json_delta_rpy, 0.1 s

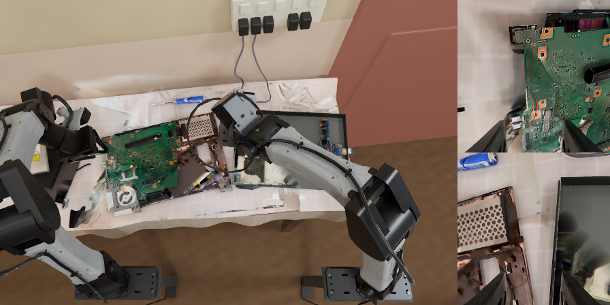R 372 18 106, 48 22 -85, 4 -97 -23, 39. L 330 386 67, 9 -31 -95, 19 -93 32, 40. Camera 12 7 889, 36 3 -93, 0 -100 -3

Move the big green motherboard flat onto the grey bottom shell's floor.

{"right": {"position": {"x": -1.3, "y": 9.0, "z": 0.6}, "rotation": {"roll": 0.5, "pitch": 0.3, "yaw": 0.5}}, "left": {"position": {"x": 0.1, "y": -0.1, "z": 0.4}, "rotation": {"roll": 0.1, "pitch": -0.2, "yaw": 0.0}, "grip": 0.40}}
